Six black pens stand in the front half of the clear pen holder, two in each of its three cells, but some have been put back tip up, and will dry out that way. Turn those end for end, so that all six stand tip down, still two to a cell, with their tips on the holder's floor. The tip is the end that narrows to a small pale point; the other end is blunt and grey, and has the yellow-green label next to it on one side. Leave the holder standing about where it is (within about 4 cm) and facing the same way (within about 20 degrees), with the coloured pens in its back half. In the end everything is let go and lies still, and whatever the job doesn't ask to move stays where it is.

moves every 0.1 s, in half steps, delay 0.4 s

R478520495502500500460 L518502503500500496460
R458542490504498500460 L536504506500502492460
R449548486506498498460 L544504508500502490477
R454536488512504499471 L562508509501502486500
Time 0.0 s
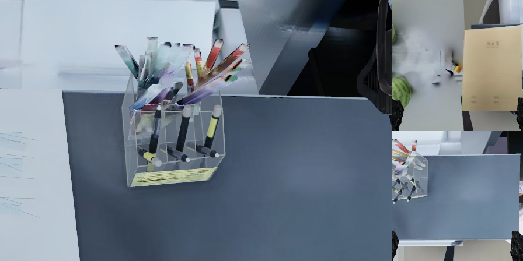C557 R577603329492590543599502514094 L402603304494589545599500512094

R462526494516508497481 L576508509501500482500
R462530496516510499495 L590508512503500478500
R462534498514510499500 L591504514505498476500
R462534500514510501500 L591502516507498474500
R466530503514510501500 L585500516507498474500
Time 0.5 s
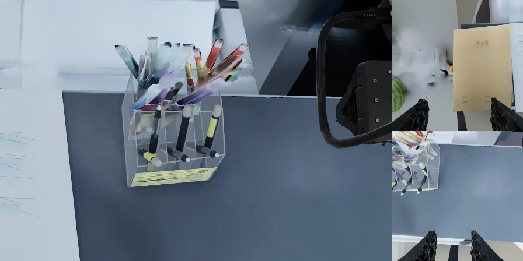C557 R567614326489591540598503521028 L409604306499590544600497509052

R466530504516508503500 L587500518505498472500
R466530504516508503500 L591498520505498470500
R470524507516508503500 L583498520505498472500
R470524509516508503500 L585500520505500470500
R468526511518508505500 L589502522503500468500
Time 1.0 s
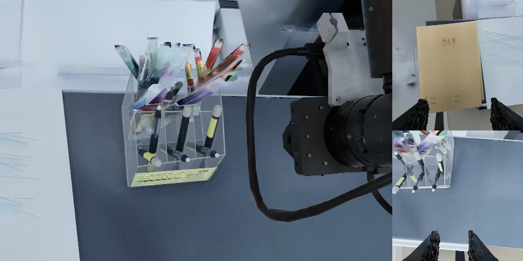C557 R558624323489591541597502523026 L425606308510590543599487505052

R475520511516508505500 L577502521503502472500
R475522513516508505500 L581500524503502470500
R473522517518508505500 L587504526503502468500
R479516513514506505500 L573504521501502474500
R481518517514506505500 L575504523501504470500
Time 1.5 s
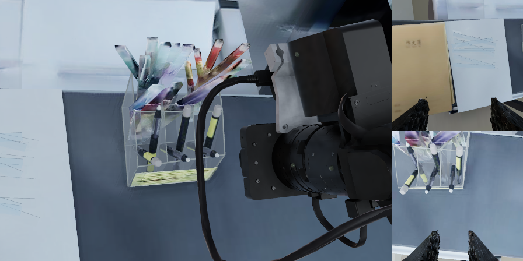C557 R549634321488589543597501525026 L442607310524586544596472503052

R479520521516506505500 L579500527503504468500
R477534521514502503500 L591502528502508464500
R477538523512502503500 L597502528502508462500
R483528527512502505500 L593500528504508460500
R487518527512502505500 L589496526504508460500
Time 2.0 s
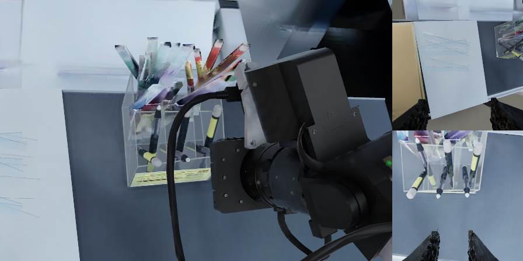C557 R544641322486587546597502526026 L454608313536582545591459501052

R489510524512502505500 L585492526506510458500
R491508520510502502500 L583488528506510458500
R493508516508502502500 L579488525506510458500
R495506512 L577486525506512458500
R496502508504500502500 L573484523506512458500
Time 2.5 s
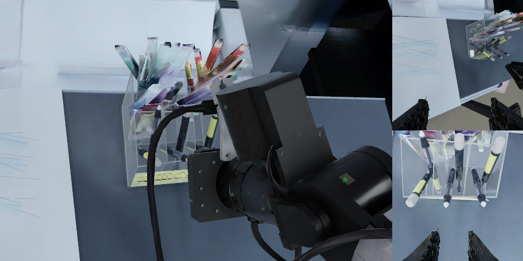C557 R541648323484586548596502527026 L468611316550575543583445498052

R494500504 L569484521506512458500
R496502502 L565482519506514458500
R496502502 L561480517506514458500
R498502502 L557478517508514458500
R498502502 L553476514508514458500
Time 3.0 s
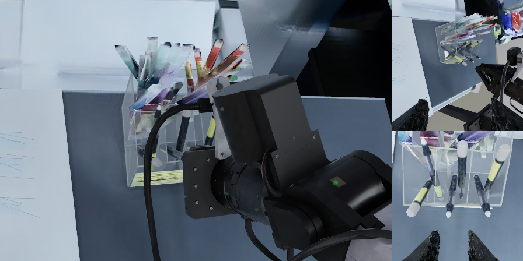C557 R540650325483584551596503527026 L479612320566562542570429495052

R496502502 L549476514508516458500
R498502502 L545474514508516458500
R498502502 L542474512510516458500
R498502502 L536472510510514460500
R498502502 L528472507509512468500
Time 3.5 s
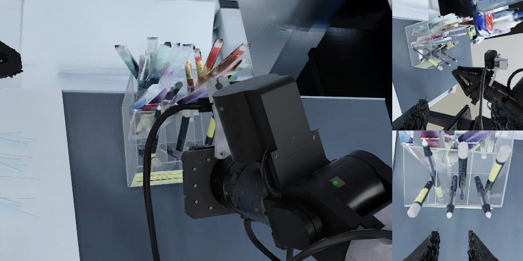C557 R540650325482584551596503528026 L488612323580546539552415492052

R498502502 L524470507509512468500
L522472507509512466500
L518478507508514464500
L516480507508514462500
L512474507510514460500
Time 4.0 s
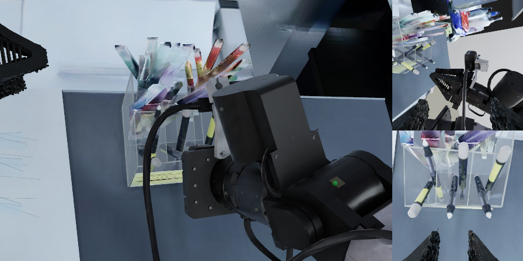C557 R539650325482584551596503528026 L493612325589529536535407489052

L508470504512512460500
L506468502514512465500
L502466498513510471500
L500468496513508479500
L496474494511506486500
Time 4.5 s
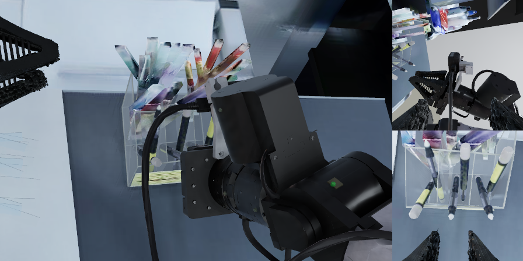C557 R539650325482584552596503528026 L497612327594512531516402488052

L496484496508506492500
L496494498504504494500
L496498498504504496500
hold
L498504500
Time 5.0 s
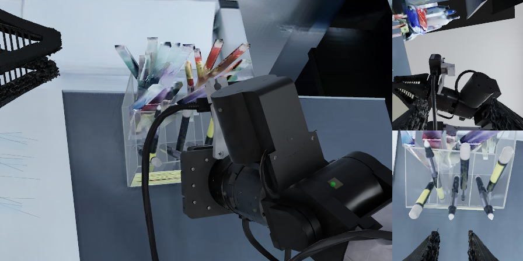C557 R539650325482584552596504528026 L498609327596498529503401484052

L496504500
L496504500
L496504500
L496504500
L498504500
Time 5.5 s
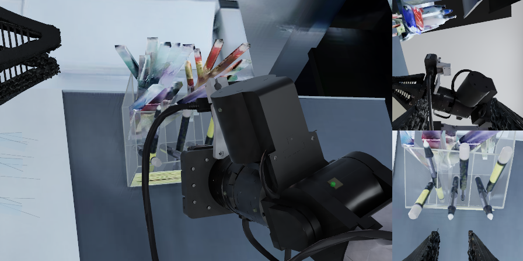C557 R539650326482584552596503528026 L498608327596496528501401483052

L498504500
L496504500
L496504500
L496504500
L498504500
L498504500
L498504500
L498504500
L498504500
L498504500
L498504498
hold
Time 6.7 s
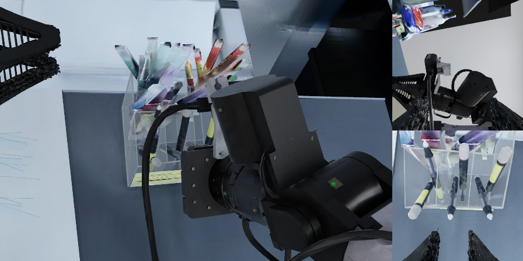C557 R539650326482584552596503527026 L497608327596496527501402483052

hold
hold
hold
R496506510
R491510520502502500500
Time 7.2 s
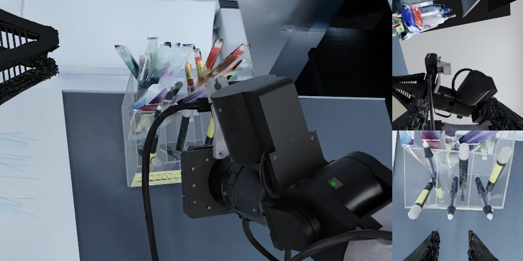C557 R539650326482584552596503527026 L497608327596496527500402482052

R489516528502504500500
R487514533504506500500
R487512533506506502500
R489508532506506502500
R489502528506506502500
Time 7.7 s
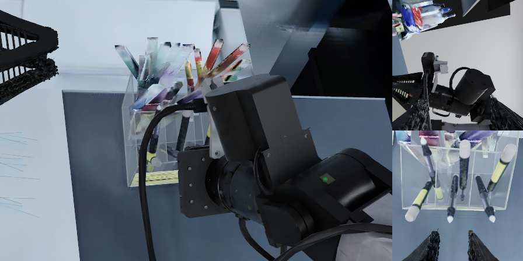C557 R539652326483585550596503527026 L497608327596495527500402482052

R491500524506504502500
R491496520506504502500
R491490518506502502500
R493490516506502502500
R495488514506502502500
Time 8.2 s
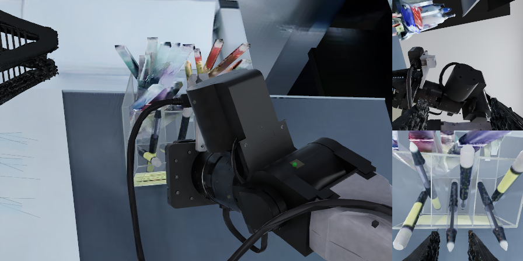C557 R537657330486585550597501525026 L497608327596495527500402482052

R495488514506502504474
R495488514506502504474
R495488512504502502492
R495488512504502502493
R495488512504502502493
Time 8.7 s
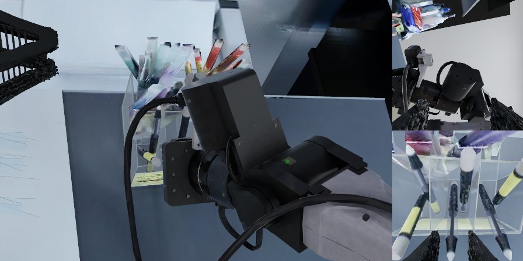C557 R537657331487585551597501524026 L497608327596495527500402482052

R495488512504502502493
R500480498494500500493
R505472486484500495493
R507446478476500495493
R509430470470498495494
R509414466470498497494
R514408463470498497494
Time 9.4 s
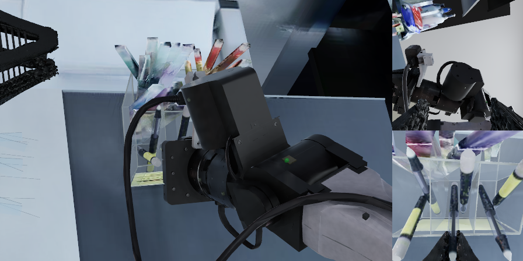C557 R537657331487586550597501524007 L497608327596495527500402482052

R513400467474498497494
R513396471476498497494
R517398477486496503494
R521402483498494510494
R529420471503486518494
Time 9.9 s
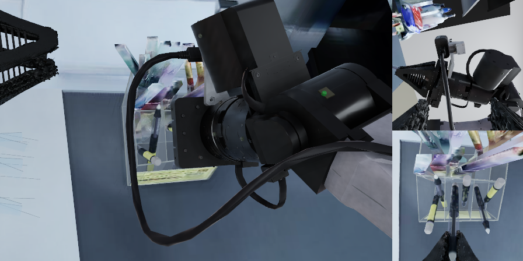C557 R536638331488589543597501524007 L497608327596495527500402482052

R528424463509480526494
R520420457516474535494
R508422456522470541494
R492440460522466541494
R479454469524464543494
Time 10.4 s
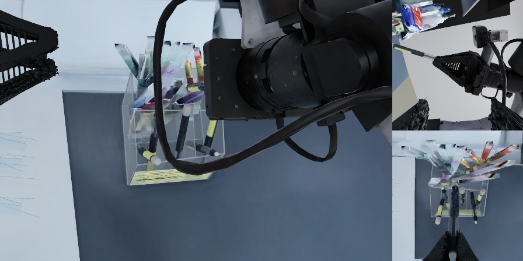C557 R538620332484588544597506523007 L497608327596495527500402482052

R465460476526462543494
R459458480530462545494
R453456482536464548494
R451454484538464548494
R447458486540464548494
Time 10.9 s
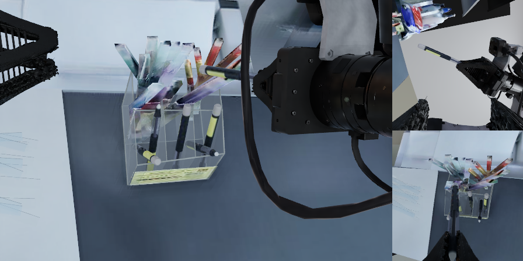C557 R542609327462577552591523534007 L497608327596495527500402482052

R444456490542464548494
R442462491542466550494
R442460493542468550494
R442460495544470552494
R446456494544470550494
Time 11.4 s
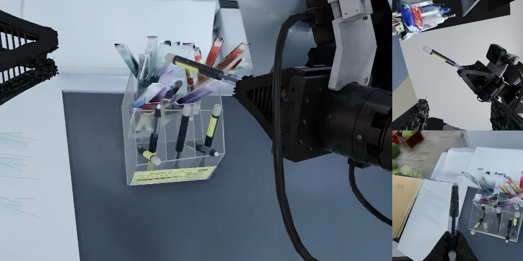C557 R538609325440559554580537548007 L497608327596495527500402482052

R456450492538474540494
R462444488538474536494
R467444487537476532494
R471464485531478527494
R473472485527478525494
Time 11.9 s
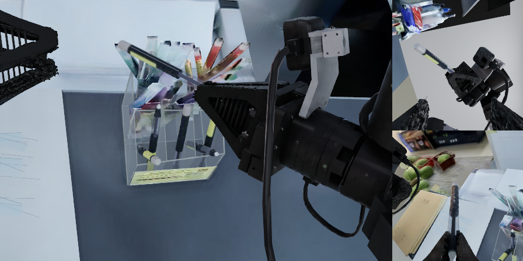C557 R529614327421532553562547563007 L497608327596495527500402482052

R477472485523480519494
R479476485523482519494
R481476483525482519494
R483484483521482517494
R487480481517484513494
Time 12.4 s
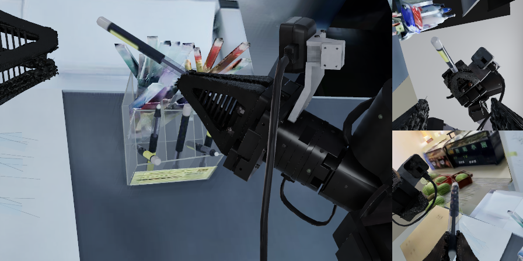C557 R525612328414513550550547573007 L497608327596495527500402482052

R491472480518486509494
R493474478516488505494
R493484480512488503494
R495490480508490502494
R495492480508490502494
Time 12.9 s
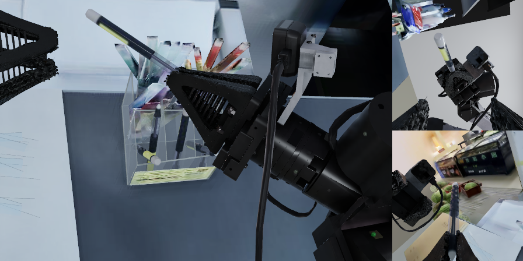C557 R522612329412503547543546577007 L497608327596495527500402482052

R495494482506490500494
R495496482506490500494
R495496482506490500494
R495496482506490500494
R495496482506490500494
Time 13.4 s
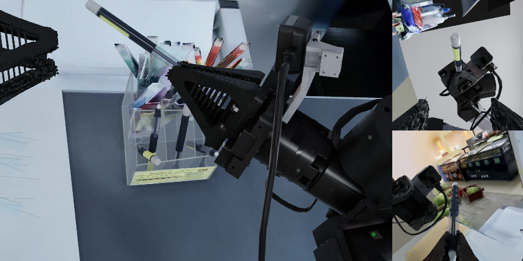C557 R522610328412500547542544579007 L497608327596495527500402482052

R495496482506490500494
R495496482506492500494
R497496486504492500494
R498496490504496500494
R498494490
R500494492
R498494492
R498494492
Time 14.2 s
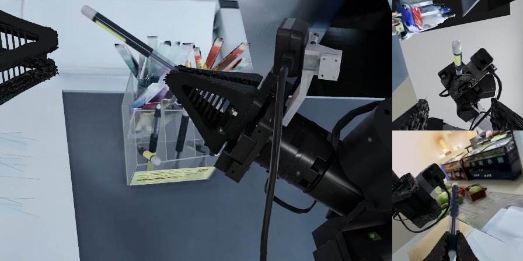C557 R522610327410499544539544581007 L497608327596495527500402482052

R498494492
R500494492
R500496492
R500496494
R500494494
R500492494
R500492494
R500494494
R500494494 L509498516498498500500
R500492494 L519496533
R500494494 L526490545498498498500
R500494494 L530474547500500496500
R500494494 L526466541
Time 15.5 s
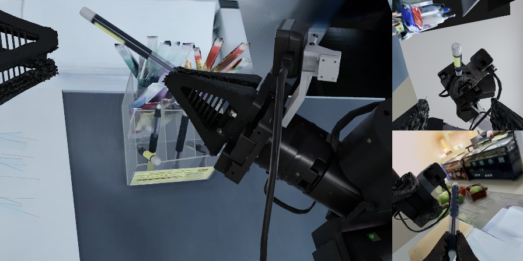C557 R522610327410499544539544581007 L497608327596495527500402482052

R500494494 L525468533
R500494494 L523476527498498496500
R500494494 L523480525
R500494494 L521482523
R500494494 L521478523500498496487
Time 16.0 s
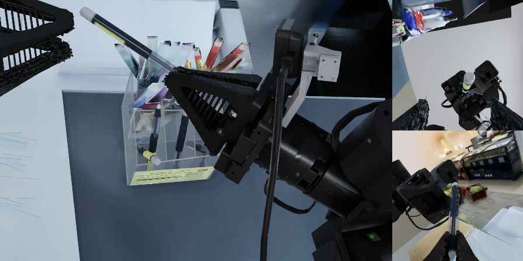C557 R522610327410499544539544581007 L500609334596495527500401483052

R500494494 L519478521500498496487
R500496496 L519478519500498498493
L517478515
L516474511
L514478509502498498500
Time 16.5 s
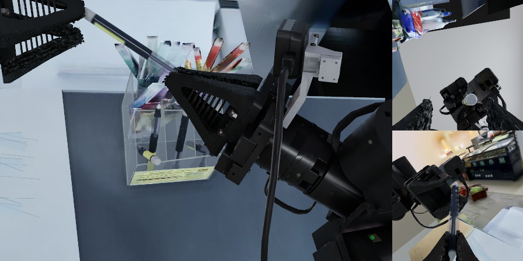C557 R522609327410499543539543581007 L502609337596495526499401485043

L514482507
L514482507
L514482507
L514482509
L512482509
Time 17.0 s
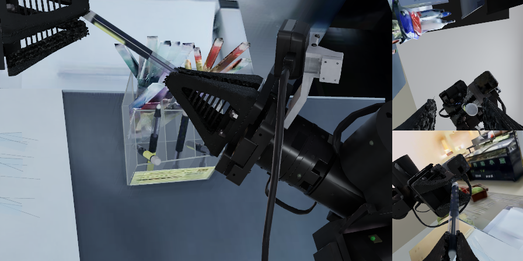C557 R522609326410498543538543582007 L503608338596494526498401484040

L510484508
L508490508
L508490508
L508490508
L508490508
L508490508
L506492506
L502496504
hold
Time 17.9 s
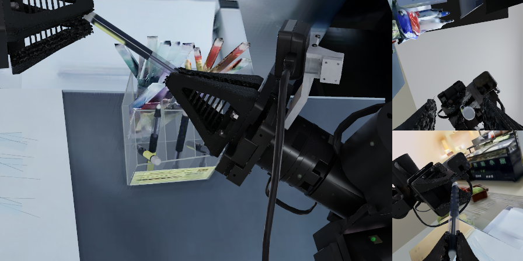C557 R522609326410498543538543582007 L504607338596494526498401484040

hold
hold
L500498500500500500460
L500498500500500500460
L500498500500500500483
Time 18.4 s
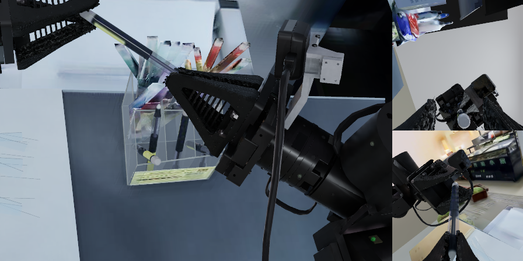C557 R522609326410498543538543582007 L504606339596493526498401483040

R498496500 L500500500500500500490
R498496500 L500500500500500500490
R500496500 L500500500500500500490
R500496500502498500520
R498496500502498500520
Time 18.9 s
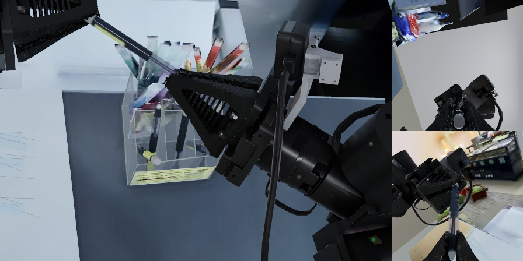C557 R522610326410499543539543581007 L504606339596493527498401484010

R500496500502498500515
hold
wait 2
R520500493
R539502484
R567506479500502494500 L502496502504500504490
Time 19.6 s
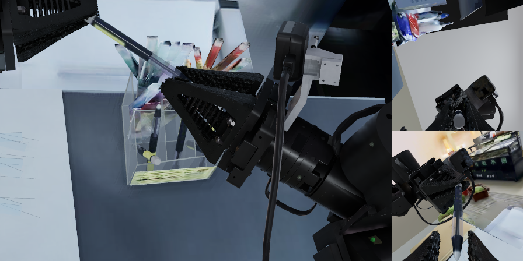C557 R521609326409498542537543582026 L504606339596493527498401484010

R579516477496498490500 L506490506508502508490
R575528477491496486500 L508486506511502513490
R571544481487490477500 L514480509519502521490
R569548485487486471500 L518482509525502529490
R557534488491486474500 L518486505525504529490
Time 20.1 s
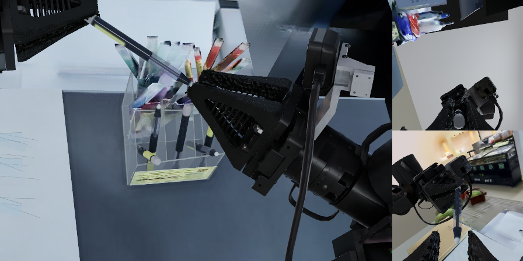C557 R529607324410496544540538584026 L505606340596494527498401484010

R549548480491484472500 L522486503529504533490
R547578472487484467500 L524494505530504539490
R533570467487486477500 L518500503523502533490
R536574460491488470500 L520508503524502535490
R534578451494486464500 L522522503524500541490
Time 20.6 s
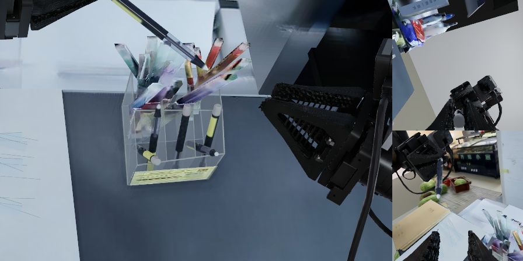C557 R545609325412510546547526584026 L508600343597502526509404472010

R524584447496488460500 L528516503530502547490
R516586447494488458500 L532512499534502550490
R510580452494490456500 L530518493536502550490
R508584456490492458500 L528530493534502552490
R504568462490496464500 L528542491534502554490
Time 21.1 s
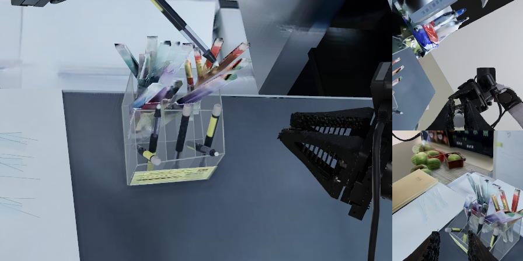C557 R555623325414529543549516586026 L513595344595516526526414456010

R503550470491496470500 L528544493534502554490
R499532478491498482500 L529546489536502554490
R499522482488500491500 L529544487536502554490
R497516482486500499500 L529548485538502552490
R495512482486500501500 L527550485538502552490
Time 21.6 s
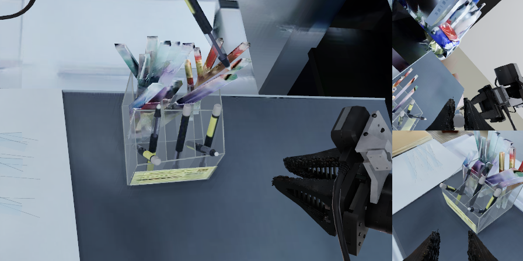C557 R557635320423549541547501588026 L521592343590531530543433439010

R493510482486500503500 L527556485538500552490
R493510482486500505500 L527554489540500550490
R491510482486500505500 L527558487540500550490
R491508482486500505500 L525558489540500548490
R491508482486500505500 L512542499530500535490
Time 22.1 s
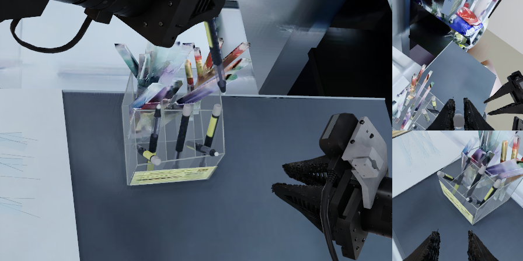C557 R558638319428555541546494589026 L530598339579549537557463427010

R491508482486500505500 L506538500527498531490
R491508482486500505500 L504540504525498527490
R491508482486500505500 L504544502523498527490
R493508484488500505500 L504544502515500521490
R493508484488500505500 L508538500513502517490
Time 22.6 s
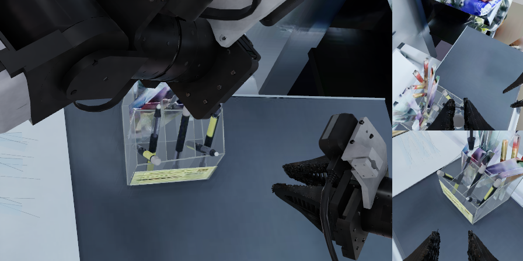C557 R558638319428556541546494589026 L538607333566559547560496420010

R495506488490500506500 L508534504511500515490
R494506490492500504500 L510536504511500513490
R496506490492500504500 L510534502512500511490
R496506490492500504500 L512534503512502511490
R496506490492502504500 L512530503512502511490
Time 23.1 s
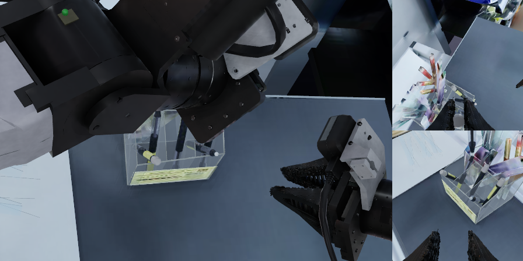C557 R558638318427556540545496589026 L539611332557562554560513421010

R496506492492502504500 L510520506510502506490
R496504492492502504500 L508520506508500504490
R496502494494500504500 L508520506508500504490
R496502494494502504500 L508522506506500504490
R498502494494502504500 L508520504
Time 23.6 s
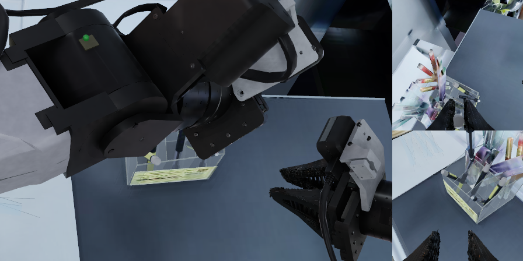C557 R558638318427556539545497589026 L540615331553563556559520422010

R496502494494502504500 L508520504
R496502494494500504500 L506518506
R498502494494502504500 L506516506
R498502494494502504500 L506516504
R496502494494500504500 L506516504
